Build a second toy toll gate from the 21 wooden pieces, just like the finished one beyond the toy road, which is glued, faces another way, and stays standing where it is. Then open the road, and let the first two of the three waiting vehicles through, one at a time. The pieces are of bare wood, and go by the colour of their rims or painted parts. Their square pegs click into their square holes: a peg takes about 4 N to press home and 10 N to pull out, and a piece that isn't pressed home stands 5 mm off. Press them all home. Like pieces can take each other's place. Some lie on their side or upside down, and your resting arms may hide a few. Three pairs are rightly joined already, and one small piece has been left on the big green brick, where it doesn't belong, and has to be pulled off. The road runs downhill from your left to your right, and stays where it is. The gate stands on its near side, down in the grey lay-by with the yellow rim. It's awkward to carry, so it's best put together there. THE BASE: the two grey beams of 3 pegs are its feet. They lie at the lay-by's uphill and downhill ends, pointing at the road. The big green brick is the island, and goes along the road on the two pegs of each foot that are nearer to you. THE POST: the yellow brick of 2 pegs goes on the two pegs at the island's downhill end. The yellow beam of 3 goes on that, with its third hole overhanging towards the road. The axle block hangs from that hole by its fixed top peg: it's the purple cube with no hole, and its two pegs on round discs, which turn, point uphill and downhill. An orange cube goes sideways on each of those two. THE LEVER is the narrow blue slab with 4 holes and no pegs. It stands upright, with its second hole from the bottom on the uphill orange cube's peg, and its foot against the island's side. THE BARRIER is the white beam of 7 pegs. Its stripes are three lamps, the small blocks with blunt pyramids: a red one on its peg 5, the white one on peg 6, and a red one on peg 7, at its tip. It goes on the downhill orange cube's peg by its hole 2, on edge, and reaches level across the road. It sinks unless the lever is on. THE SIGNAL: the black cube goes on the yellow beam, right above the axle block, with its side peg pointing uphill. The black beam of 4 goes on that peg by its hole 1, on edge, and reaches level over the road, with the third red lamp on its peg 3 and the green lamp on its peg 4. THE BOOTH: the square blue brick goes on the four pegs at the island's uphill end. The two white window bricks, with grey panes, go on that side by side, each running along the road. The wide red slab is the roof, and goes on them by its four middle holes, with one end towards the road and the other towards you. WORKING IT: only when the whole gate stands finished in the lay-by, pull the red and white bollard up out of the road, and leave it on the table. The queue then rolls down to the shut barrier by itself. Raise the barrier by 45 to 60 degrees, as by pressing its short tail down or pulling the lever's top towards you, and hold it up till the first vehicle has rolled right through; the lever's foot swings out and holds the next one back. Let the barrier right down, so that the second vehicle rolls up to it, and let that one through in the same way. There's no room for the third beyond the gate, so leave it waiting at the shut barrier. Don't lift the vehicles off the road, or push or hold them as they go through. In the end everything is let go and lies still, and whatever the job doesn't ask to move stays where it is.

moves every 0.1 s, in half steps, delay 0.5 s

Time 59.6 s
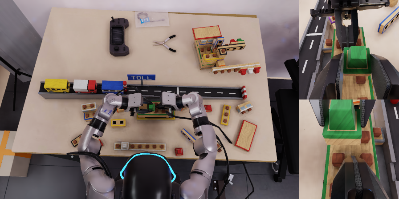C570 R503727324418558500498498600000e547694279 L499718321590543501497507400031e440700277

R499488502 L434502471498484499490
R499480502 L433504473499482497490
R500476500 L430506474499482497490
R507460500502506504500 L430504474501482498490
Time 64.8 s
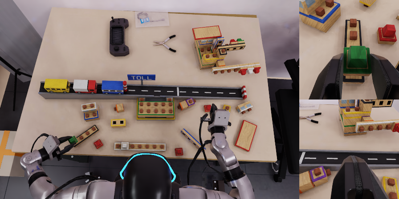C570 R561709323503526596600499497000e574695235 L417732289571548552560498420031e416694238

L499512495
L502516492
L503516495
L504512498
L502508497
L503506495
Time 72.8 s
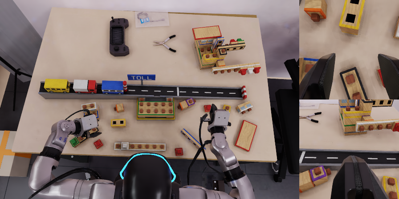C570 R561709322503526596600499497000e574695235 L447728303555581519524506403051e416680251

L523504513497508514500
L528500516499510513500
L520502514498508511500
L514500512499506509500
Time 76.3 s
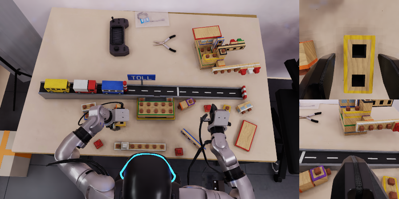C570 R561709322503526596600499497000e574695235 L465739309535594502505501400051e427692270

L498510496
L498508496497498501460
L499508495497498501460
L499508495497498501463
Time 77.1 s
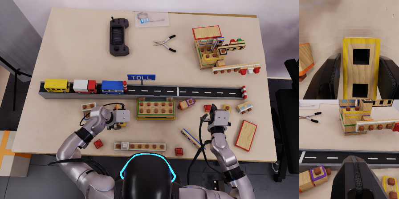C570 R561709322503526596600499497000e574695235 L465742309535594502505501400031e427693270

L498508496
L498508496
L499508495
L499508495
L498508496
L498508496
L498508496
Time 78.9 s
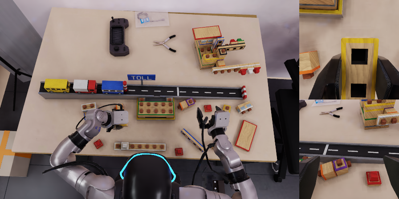C570 R553709319477532592597517518081e575692233 L470730307551586511505510401031e423692265

R461492480489466531500 L546442485527506460490
R462496478488466530500e497512517 L547444483525508461490
R462496478488468530500e496516519 L545446482526508462490
R461496475486468529500 L544448479526506462490
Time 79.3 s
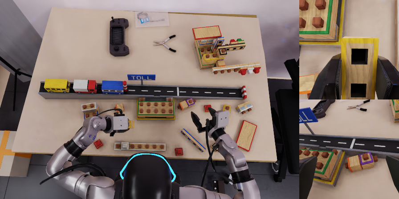C570 R546708315454531583587535535081e575690233 L477723303569570520506522403031e420694258

R461498475486466529500 L542450478525506461490
R461496475485466530500 L540450479526506462490
R461496475485466530500 L540452479525506464490
R461500475485466530500e489526531 L539452476525506464490
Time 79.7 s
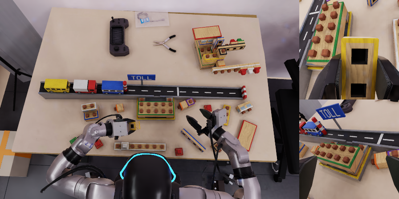C570 R538705312432525569570551550081e575690236 L485715301583549526509534407031e420698253

R461498475485466530500e486530533 L541454473524508463490
R463498476486466529500 L542458471521508464490
R464498475485466526500 L542458471521508464490
R463498476487466527500 L542460471521508464490
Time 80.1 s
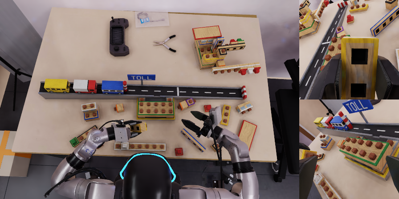C570 R531704308416517551549565558081e574692241 L492707298592525530517544412031e422704249

R463498476486466529500 L526474478514506476490
R461496475486466529500 L513490485506504490490
R461496475484466528500 L506498490
R461494475487466527500 L505500491
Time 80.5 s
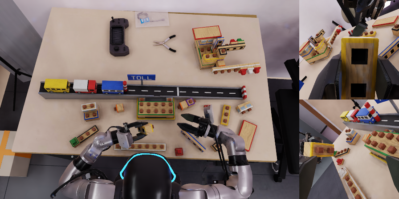C570 R524703304405504532524575561081e572696247 L499699295596499529525552419031e427710248

R462494478487466527500 L505500491
R465494480489470524500 L505498491
R472496484490476517500 L504498493
R477494487492482514500 L501498494
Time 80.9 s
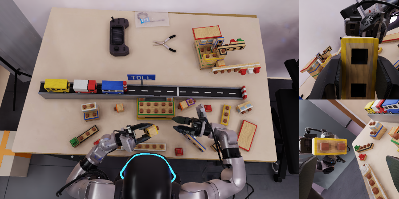C570 R517702300401488512498581558081e569699253 L502696294595489528529555422031e430714247

R478494490494486510500 L500498496
R480492491497488510500
R482492492497488510500
R481490494497488510500
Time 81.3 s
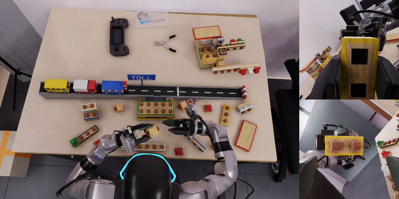C570 R511701297403475496476583550081e565702258 L502696293596488527529555422031e430714247

R481492494497488510500
R483492493498490508500
R490494494498494503500
R495494497
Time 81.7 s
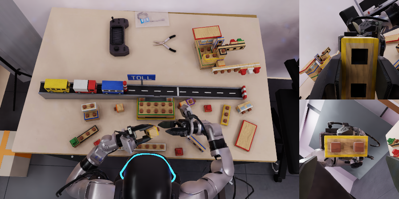C570 R508700295405469490468583546081e562703260 L502696292596488526529555421031e430714247

R497494498
R497494498
R497494498
R497494498
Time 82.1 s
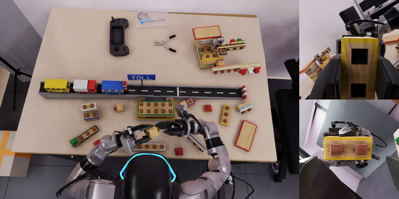C570 R505700294407466487463582543081e561704262 L502696292596488526529554421031e430714247

R497494498
R498496499
hold
hold
hold
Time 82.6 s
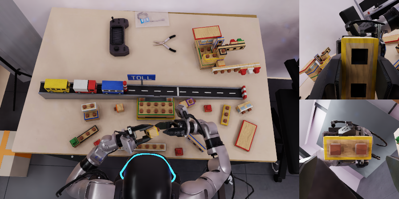C570 R505700294407466486463582543081e561704262 L502696292596488526529554421031e430714247

hold
R485494498
R473488494
R470484492
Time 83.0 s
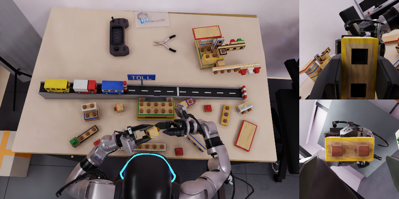C570 R505699294407465485462582543081e560704262 L502696292596488526529554421031e430714247

R480488495
R483490497
R485492498
R484492496
R485494498
R489496498
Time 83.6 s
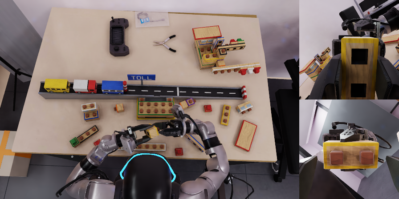C570 R500697293407465485462582543081e559705262 L502696292596488526529554421031e430714247

R491496499
R490494497
R492496498
R497496498
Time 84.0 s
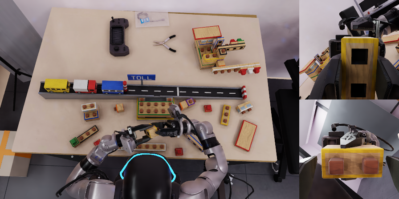C570 R498696293407465485462582543081e559706262 L502696292596488526529554421031e430714247

R500500500500500500460
R500500500500500500460
R502500501500500500460
R502500501500500500460
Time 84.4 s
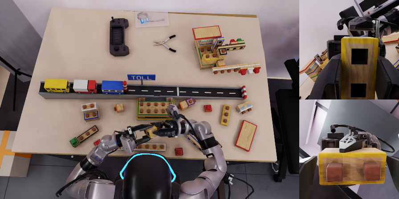C570 R496696292407465485462582543081e558707263 L502696292596488526529554421031e430714247

R502500501500500500460
R502500501500500500460
hold
hold
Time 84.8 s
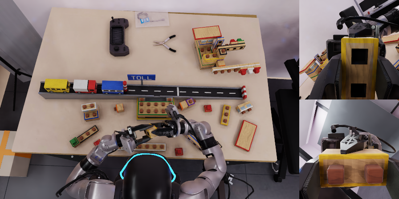C570 R496695292407465485462582543063e558707263 L502696292596488526529554421031e430714247

hold
hold
L500500500500500500521
L500500500500500500521
L500500500500500500518
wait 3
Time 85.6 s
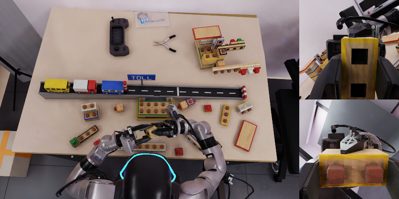C570 R496695292408465485462582543063e558707263 L502696292596488526529554421033e430714247

hold
hold
hold
hold
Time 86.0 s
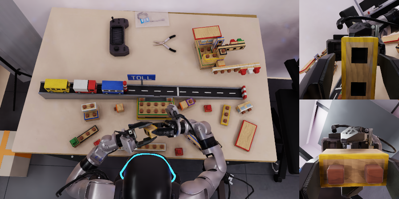C570 R496696292407465485462582543063e558706263 L502696292596488526529554421051e429713245

hold
R505494496509496489490 L474496490498496499500
R509490492518494480490 L446492478497494498500
R508490491518494480490 L448488477
R508492491514494483490 L445476480499490495500
R509492492515494481490 L438474480494484494500
R510492494516494479490 L433474480493482496500
R512492495520492477490 L438468492492476493500
R513494498525490473490 L442468501489470491500
R515502502525490468490 L446478513484466491500
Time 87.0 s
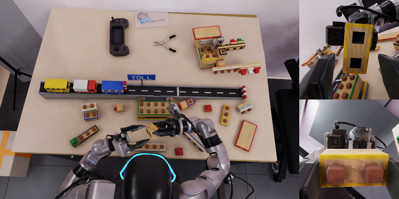C570 R497694291405477480470581550063e560702264 L493696289594488532533551421051e425709237

R517510507526492467490 L450488522483464493500
R519518515526492467490 L452498532482464492500e495470476
R520522521526492467490 L450506538481464494500e493472484
R521524528525494468490 L449510540479464493500
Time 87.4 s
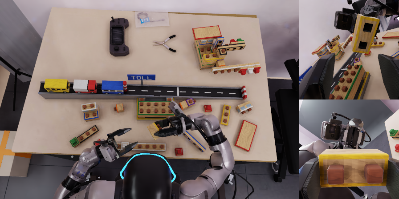C570 R500692291404494474479577560063e562696267 L482692287588489546546543423051e422703226

R521526528526494467490 L448512542479462493500
R522528531526494467490 L449516540479462493500
R522526531526494467490 L449516540478462494500
R523526532526494467490 L448518539476462493500e489478507
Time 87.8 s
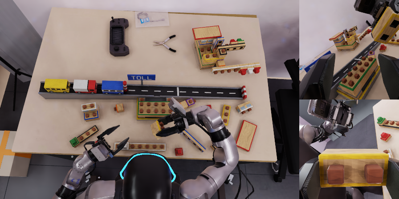C570 R502693292407518469489569572063e562688270 L473691291576491565563533430051e422698220

R523526532526494467490 L448518539476462493500
R525526533529494466490e492460507 L447520541476462493500
R523524532529494466490e493460505 L447522544479462493500
R523526532526492467490 L448528551478462494500
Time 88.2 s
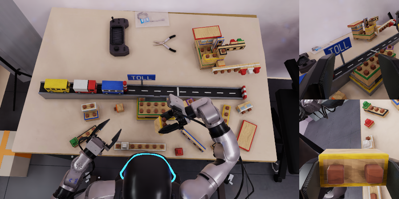C570 R505696297414541469497557582063e561681272 L465693299559496581579522444051e421695220

R523528532525494468490 L444538558476460493500e485492551
R523528536527494469490 L445550560476462493500
R522526538527494469490 L446554561476464493500
R516520532520496477490e490478506 L456548549481472496500
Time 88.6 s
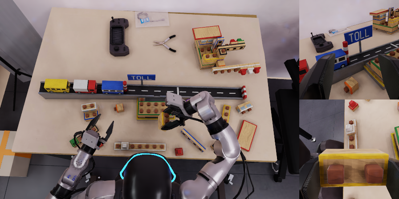C570 R509700302426562474502541591063e559676274 L457695306540506592591512460051e419692224

R519524536520498477490e488480505 L459552548481474496500
R519530539519496479490 L458552552481472496500
R517532539519496479490 L460548553483474497500
R517534547522496478490 L470540529487482499500
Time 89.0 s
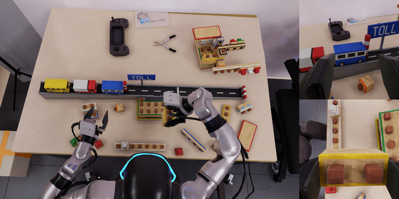C570 R512704306440577480503527596063e558672275 L449700316520514597598504479051e417692233

R518534549521498480490 L481524510492490502500
R517534547520498481490 L490508501
R519528539515500486490 L492500502
R514524531511500488490 L494496503
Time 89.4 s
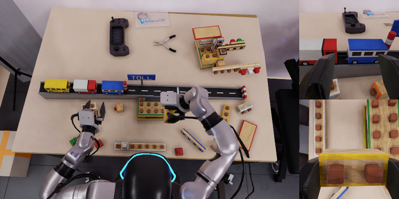C570 R514709311451586487502516599063e555671277 L444707326507522597600499493051e417695241

R510520527508502491490e486496508 L494496503
R509518524507502492490e487494506 L494496503
R510514519505502496490 L496496502
R506512517505502496490 L498494503
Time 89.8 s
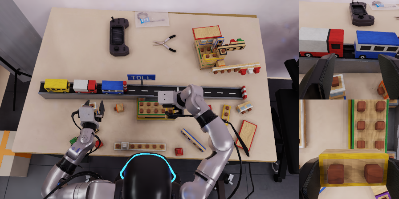C570 R516715318460591494500506600063e552672279 L442710326504527596600499496051e417696243

R506510517505502496490 L499496502
R506512517505502496490
R509508517505502496490
R509504512505502496490
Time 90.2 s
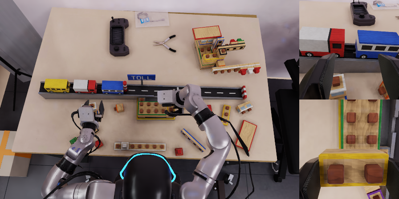C570 R517719321464593497499503600063e550672280 L442711326503527596600499497051e417696243

R508500509
R505500507
R506500506
R506500506
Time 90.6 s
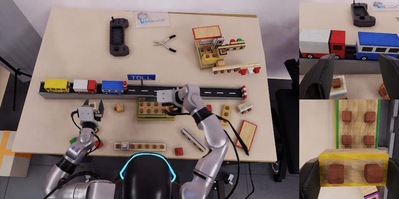C570 R517721322464593498499502600063e549673281 L442710327503526597600500497051e417696243

R506500506
R504498505
hold
hold
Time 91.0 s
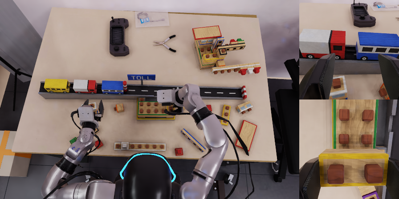C570 R517721323465594498499501600063e549673281 L441710327503526597600500497051e417696243

hold
R502504501
R506510501499502497490
R504510500
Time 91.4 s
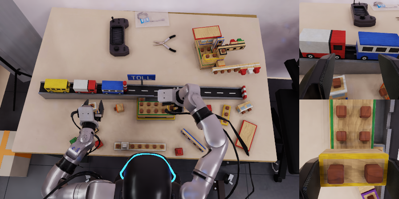C570 R518721324466594499500501600063e549673281 L441710327503526596600500497051e417696243

R503512499
R503512499
R503510499
R503506499
R500504500
R500504500
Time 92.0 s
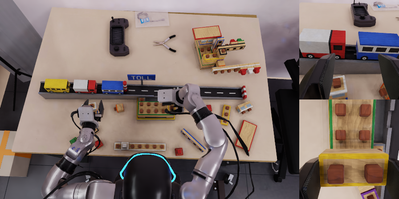C570 R518722324467594500500500600063e549674281 L441710327503526597600500497051e417696243

R501504498
R501504498
hold
hold
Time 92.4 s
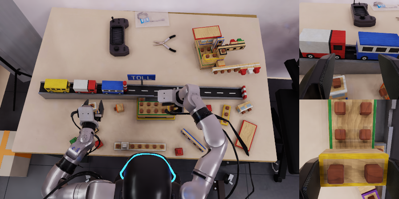C570 R518723324467594499500501600063e549674281 L441710327503526597600500497051e417697243

hold
R501506498
R501510498
R500510500
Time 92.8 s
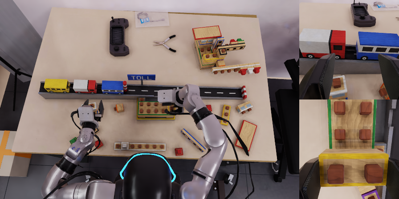C570 R519723324467594499501501600063e549674281 L441710327503526597600500497051e417697243

R499510502
R500512500
R500514500
R500508500
R500504500
R500504500
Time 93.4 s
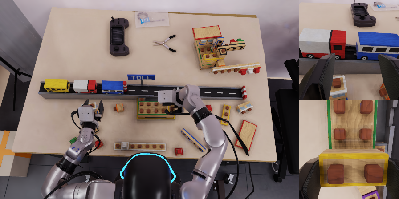C570 R518724324467594500501500600063e549675281 L441710327503526597600500497051e417697243

R500504500
R501504498
R501504498
R500504500
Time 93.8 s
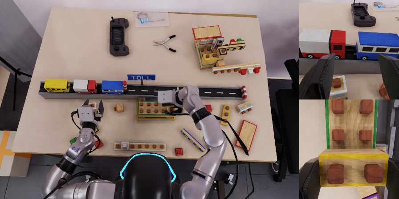C570 R518725324467594500501500600063e548676281 L441710327503526597600500497051e417697243

hold
hold
R502510497
R504516493497500498490
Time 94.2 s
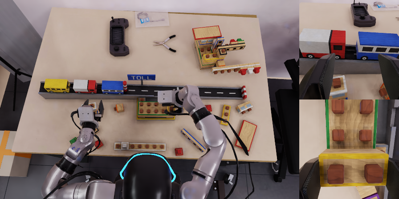C570 R518726324467594500501501600063e548676281 L441710327503526597600500497051e417697243

R505520491
R507520492495502497490
R506524490493502496490
R509526489491502495490
R508528486491502495490
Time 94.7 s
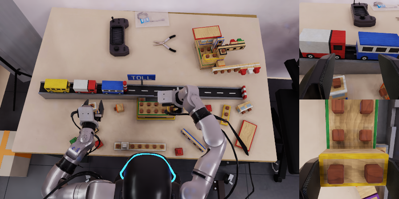C570 R518726324467594500500500600063e548676281 L441710327503526597600500497051e417697243

R508528486491502495490
R506528485491502495490
R508528486491502495490
R508526486493502496490
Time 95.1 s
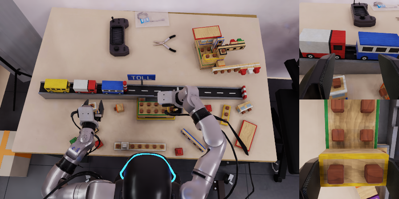C570 R518727324467594500500500600063e548676281 L441710327503526597600500497051e417697243

R508526486493502496490
R506528485491502495490
R508528486491502495490
R508526486491502495490
R508526486491502495490
R503510495497500498490
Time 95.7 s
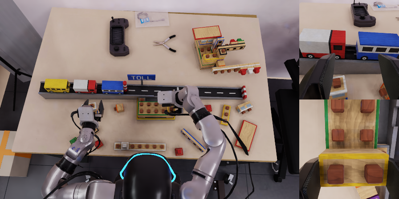C570 R518727324467594500500500600063e548676281 L441710327503526597600500497051e417697243

R496494502502500501490
R496496502502498501519
R497498501500500500519
R497498501500500500516
R497494501
R499494502
R499494502
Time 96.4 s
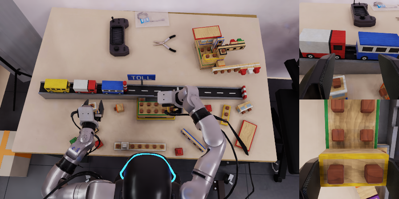C570 R519727324467595500500500600065e548676281 L441710327503526597600500497051e417697243

R499494502
R499494502
R499496502
hold
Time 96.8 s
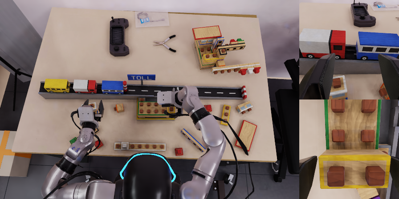C570 R518727324468595499500501600081e548677281 L441710327503526597600500497051e417697243

hold
hold
R512472500504506505500 L486526492489492498530
R523446500508514507500 L472552484480484498530
R515454497505512507500 L474550485482486499518
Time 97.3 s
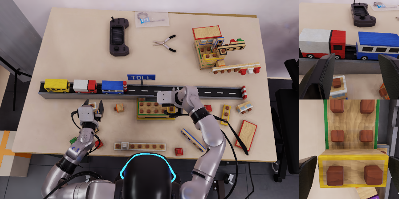C570 R518727324468595500500500600081e549676281 L441710327503526597600500497051e417697243

R510464494507516511500 L472556484480486498500
R519466495510524515500 L469566482476482498500
R517474494509520512500 L475554483480486498500
R511490493509518512500 L473558482478486499500
R515498495513524514500 L468564479476482498500
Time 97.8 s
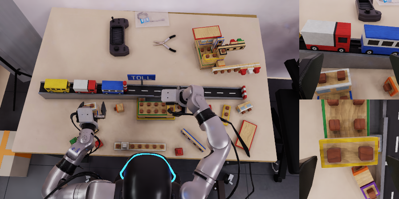C570 R522720325466594506507496600081e553673278 L438715325497532595600499503081e418697242

R514498496509520512500 L475554483480484498500
R509496496510520515500 L489528491489492498500
R517496498513524517500 L499510497
R528496495517532519500 L500504500
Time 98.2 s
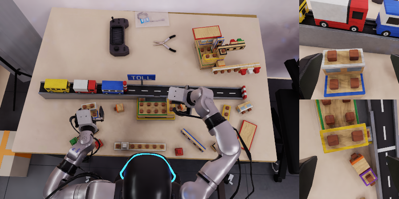C570 R526715324461591516519491598081e559671274 L434724322490542590599500512081e418699241

R520494498519532520500
R520492498519532520500
R520490498519532520500
R522490499520532521500
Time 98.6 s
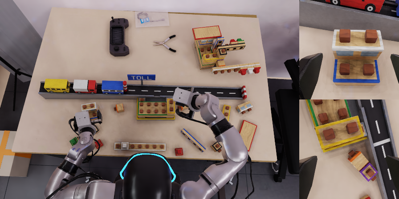C570 R531715324458586530536485592081e564672268 L431730320484549585598500518081e419700241

R521490500520532521500
R521490500520532521500
R521488500520532521500
R525488501520532521500
